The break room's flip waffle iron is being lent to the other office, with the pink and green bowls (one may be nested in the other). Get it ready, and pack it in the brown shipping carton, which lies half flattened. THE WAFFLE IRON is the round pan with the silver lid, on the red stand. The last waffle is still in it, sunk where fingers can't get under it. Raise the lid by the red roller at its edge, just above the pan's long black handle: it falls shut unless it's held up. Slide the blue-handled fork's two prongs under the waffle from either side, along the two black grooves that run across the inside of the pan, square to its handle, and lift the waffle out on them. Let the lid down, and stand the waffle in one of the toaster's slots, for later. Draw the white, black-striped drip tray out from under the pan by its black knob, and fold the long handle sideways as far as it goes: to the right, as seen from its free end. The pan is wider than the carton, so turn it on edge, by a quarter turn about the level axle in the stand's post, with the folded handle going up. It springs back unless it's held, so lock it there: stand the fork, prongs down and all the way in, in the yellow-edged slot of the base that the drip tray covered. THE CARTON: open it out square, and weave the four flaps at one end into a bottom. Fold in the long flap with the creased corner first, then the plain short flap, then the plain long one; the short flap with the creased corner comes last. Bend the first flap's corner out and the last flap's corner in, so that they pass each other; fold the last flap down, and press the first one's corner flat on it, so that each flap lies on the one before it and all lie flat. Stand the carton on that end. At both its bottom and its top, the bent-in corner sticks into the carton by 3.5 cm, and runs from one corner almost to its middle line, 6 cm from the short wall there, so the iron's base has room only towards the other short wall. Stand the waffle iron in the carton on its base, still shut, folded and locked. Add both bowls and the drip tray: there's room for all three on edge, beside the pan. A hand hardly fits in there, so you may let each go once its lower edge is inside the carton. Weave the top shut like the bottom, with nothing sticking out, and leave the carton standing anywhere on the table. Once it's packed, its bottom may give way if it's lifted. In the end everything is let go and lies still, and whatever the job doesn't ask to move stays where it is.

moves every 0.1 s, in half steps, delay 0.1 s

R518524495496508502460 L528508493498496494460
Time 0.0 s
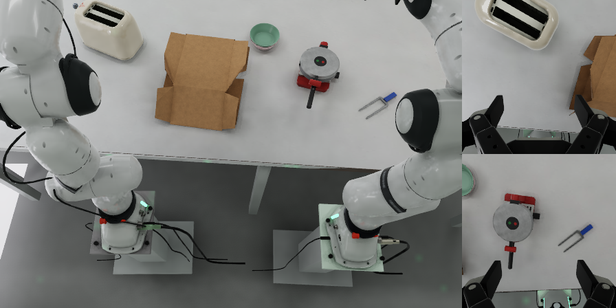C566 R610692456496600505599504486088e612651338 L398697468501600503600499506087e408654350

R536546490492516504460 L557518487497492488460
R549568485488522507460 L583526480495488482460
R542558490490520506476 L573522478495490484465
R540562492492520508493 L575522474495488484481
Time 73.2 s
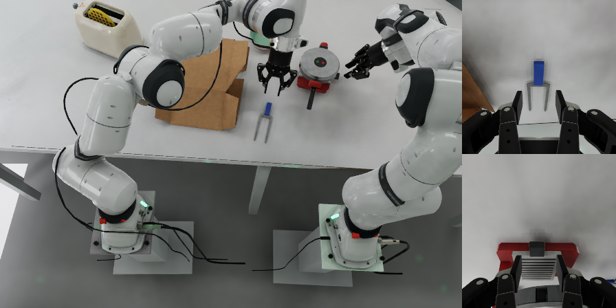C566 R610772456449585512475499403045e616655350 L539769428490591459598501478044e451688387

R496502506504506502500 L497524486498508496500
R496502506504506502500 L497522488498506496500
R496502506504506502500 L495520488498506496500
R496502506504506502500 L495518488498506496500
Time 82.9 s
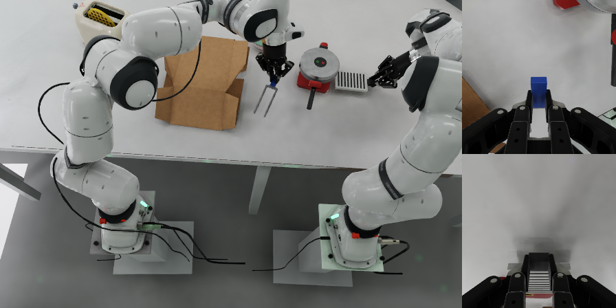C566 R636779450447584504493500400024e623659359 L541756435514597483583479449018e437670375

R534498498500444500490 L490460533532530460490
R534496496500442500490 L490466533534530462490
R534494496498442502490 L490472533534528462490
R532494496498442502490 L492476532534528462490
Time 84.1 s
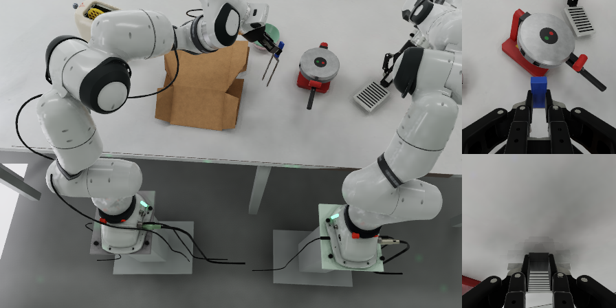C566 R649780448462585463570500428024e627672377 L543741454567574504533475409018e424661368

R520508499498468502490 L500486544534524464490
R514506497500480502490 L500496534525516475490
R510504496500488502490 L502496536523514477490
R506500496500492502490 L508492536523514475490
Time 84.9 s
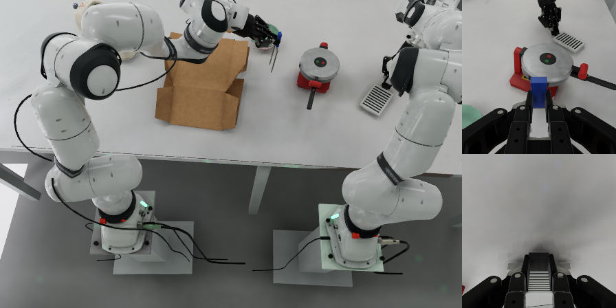C566 R652783448467584457580500440024e627676381 L542738462584553503509492401018e417665376

R506500498 L507484526513508481490
R506500498 L505484524513510481490
R506502500 L505482524513510479490
R506500500 L505484518509508484490
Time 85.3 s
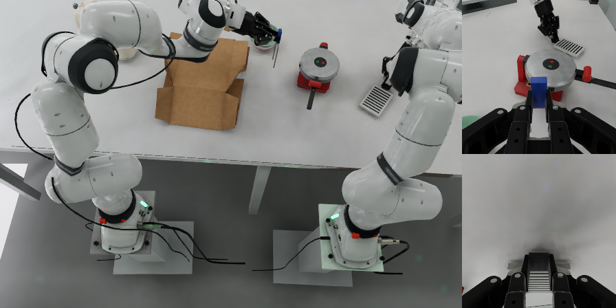C566 R651784448467584456580500440024e627676381 L543737465588548503504498400018e415667380

R506498502 L503486512505504488490
R506496502 L502488508504502492490
R506494502 L502488504502500494490
R506494502 L502488502502500494490
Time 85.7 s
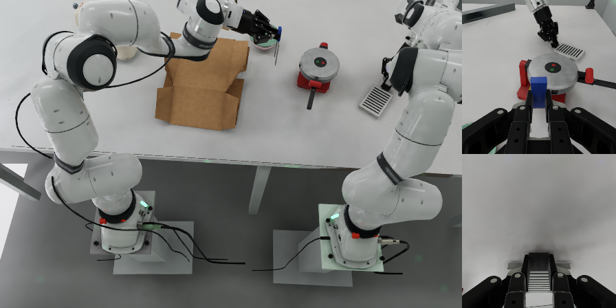C566 R651785448467584456580500440024e627676381 L543736467590544502502500400018e413669383

R506494502 L502490502502500494490
R506494502 L500490502502500494490
R506494502 L500490502
R506494502 L500492502
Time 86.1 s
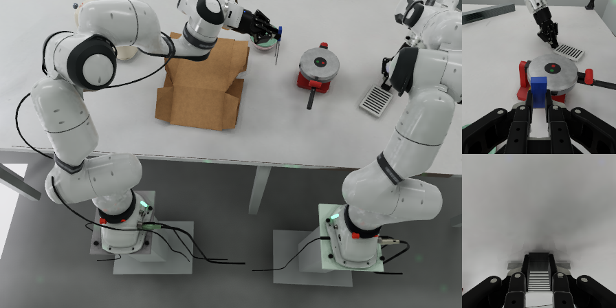C566 R652785448468584456580500441024e627676381 L543736467590544501502500400018e413669383

R504494500 L500492502
R502494498 L500492502
R500494498 L500492502
R498496498 L498492504
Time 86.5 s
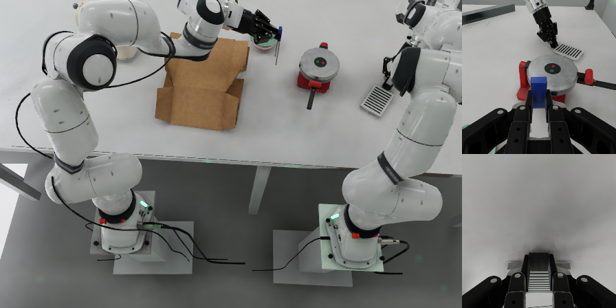C566 R653785448468584456581500441024e628676381 L544736467590544501502500400018e413669383

R498496498 L498494504
R498496498 L498498504
R498496498
R500496498
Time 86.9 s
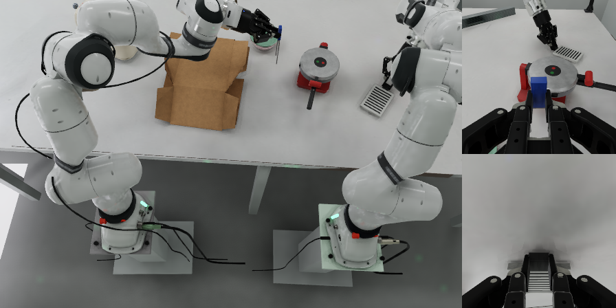C566 R652785448468584456581500441024e628676381 L543735467591542501501500400018e412669384

R500496496
R500496496
R498494496
R498494496
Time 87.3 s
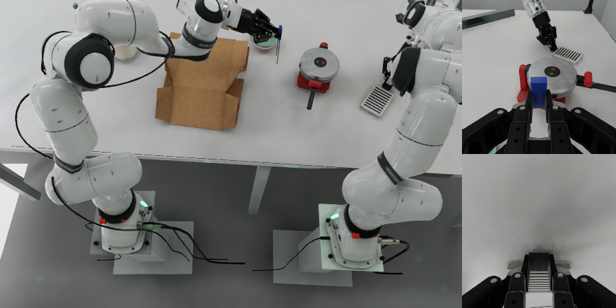C566 R652785448468584456581500442024e628676381 L543735467591542501501500400018e412670384

R498494496
R498494496
R498494496
R498494496
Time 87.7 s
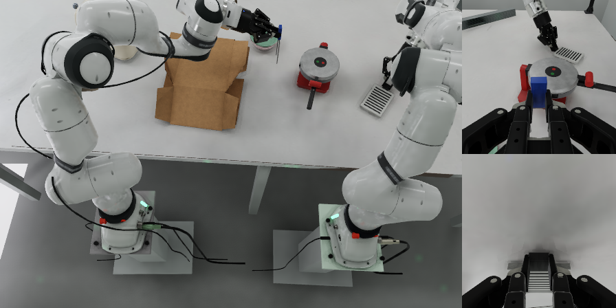C566 R652785448468584456581500442024e628676381 L543735467591542502502500400018e412670384

R498496496
R498498496
R498500496
R498500494
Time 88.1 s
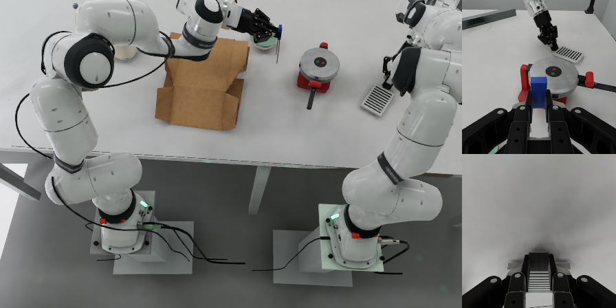C566 R652784449468584457581500442024e628676381 L543735467591542502502500400018e412670384

R498502494
R498502494498500500518
R498502494500500500518
R498502494500502500518
R498502494500502500510
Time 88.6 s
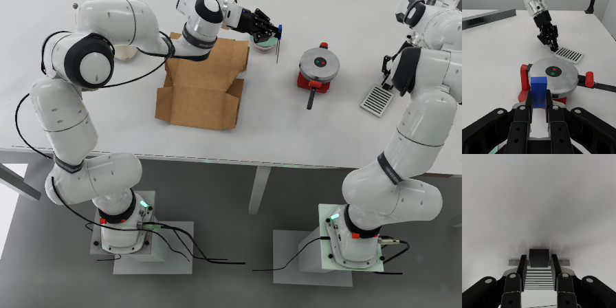C566 R652784449468584457581500442037e628676381 L543735467591542502502500400018e412670384

R498502494
R498504494
R498504494
R498504494
R498504494
R498504494
R496506494
R496504494
R498504494
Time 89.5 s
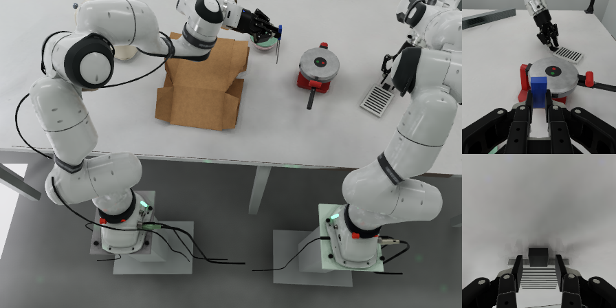C566 R653784449468584457581500442042e628676381 L543735467591542502502500400018e412670384

R509474512
R517446527
R505416528502498498500
R489398525504496496500
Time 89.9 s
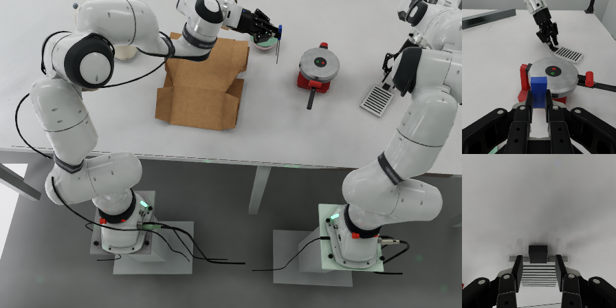C566 R654780450468585457581501442042e628675380 L543735467591542502502500400018e412670384

R458412502508494494500
R433430483510492494500
R416448464510492492500
R430472463508494492500
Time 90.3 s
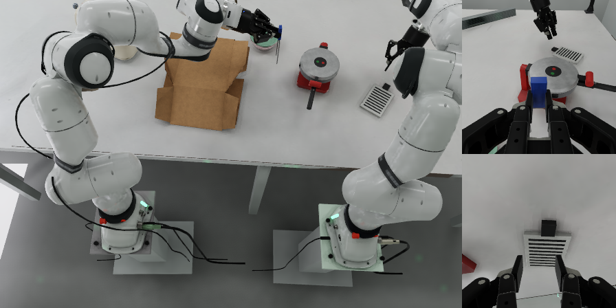C566 R649767452471587461584503445042e626670375 L543735467591542502502500400018e412670384

R428480458508496492500
R428480456510496492500
R424476456512496491500
R438480463510498494500
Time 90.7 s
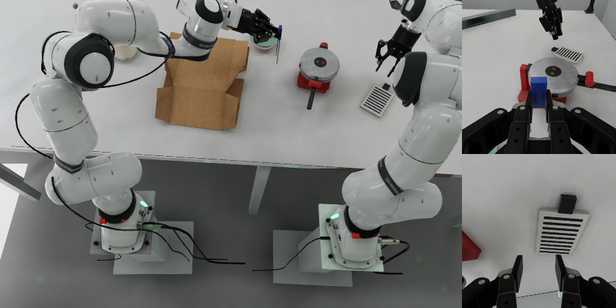C566 R638762447476590463586503449042e621662365 L543735467591542502502500400018e412670384

R434476461512496493500
R434474461514496491500
R426472458514496491500
R438478465512498493500
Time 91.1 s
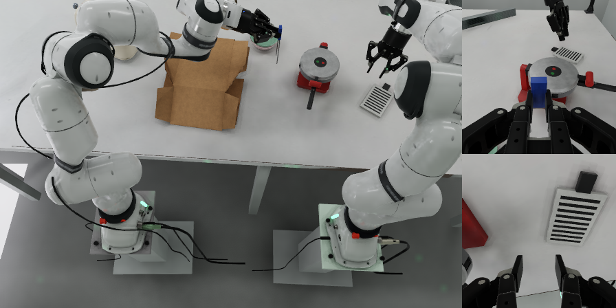C566 R628758443480592468588503453042e617657355 L543735467591542502502500400018e412670384

R436476463512498493500
R434476463514496493500
R426476462514496491500
R440480467512498493500
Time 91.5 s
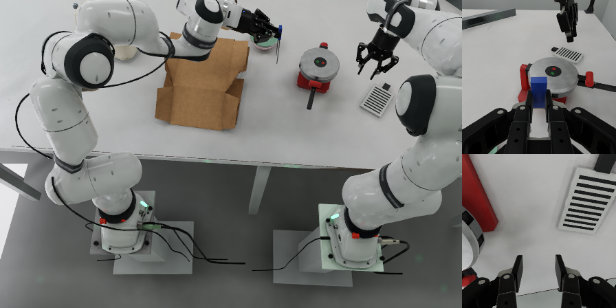C566 R618754438484595473590503457042e614653344 L543735467591542502502500400018e412670384

R436482465514498493500
R434484463514496493500
R426484462516496493500
R438488467512498493500
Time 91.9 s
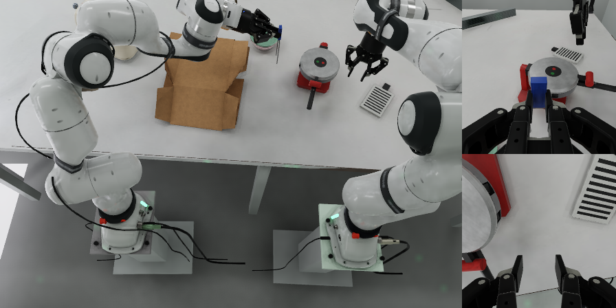C566 R608751433488597478592503460042e613651334 L543735467591542502502500400018e412670384

R436490467514498493500
R432492465516496493500
R424494462516496493500
R438496469514496495500
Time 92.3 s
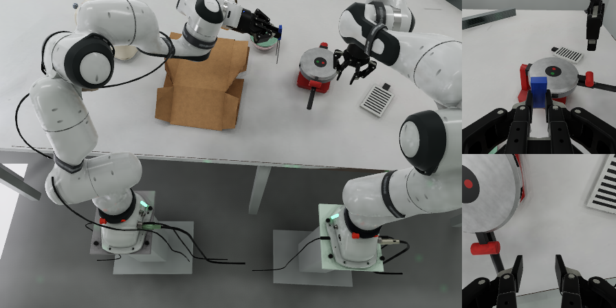C566 R597749429492598484593502464042e611650325 L543735467591542502502500400018e412670384

R436496467514496495500
R432496467516496495500
R422498464516496495500
R438498469514498495500
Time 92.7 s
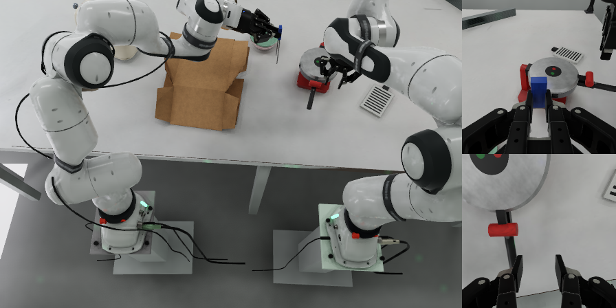C566 R587749424496599490595501469042e611650318 L543735467591542502502500400018e412670384

R442504471512498497500
R449508475512498497500
R451510478512500497500
R453510480510500499500
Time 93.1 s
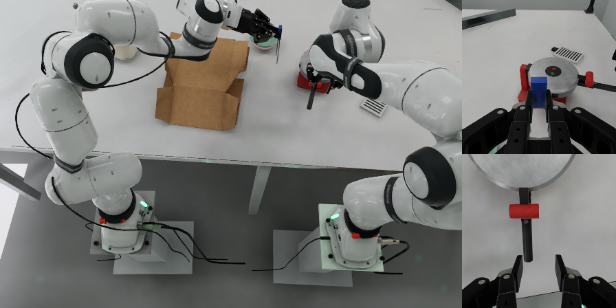C566 R577750419499600495596500473042e610651312 L543735467591542502502500400018e412670384

R469504488508502500500
R482510495
R492514500
R494518502
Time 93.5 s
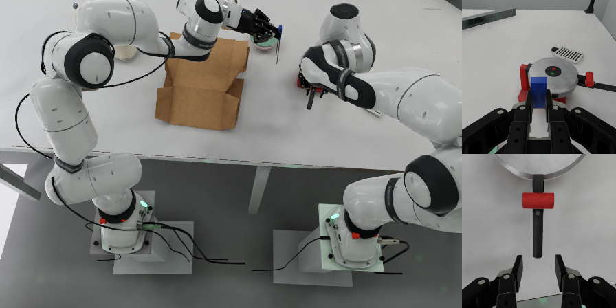C566 R573752417501600498597499474042e610651310 L543735467591542502502500400018e412670384

R494518502
R492518502
R490518503
R488518505
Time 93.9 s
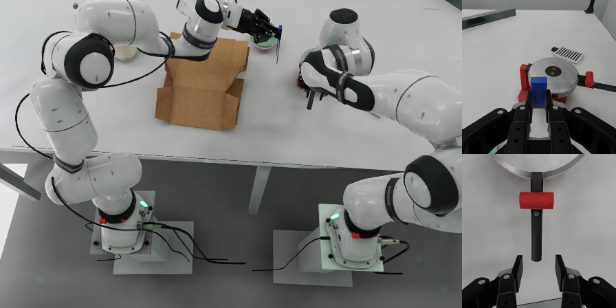C566 R573755416501600499597499474042e610651310 L543735467591542502502500400018e412670384

R488514505
R488510507
R488504507
R488502509
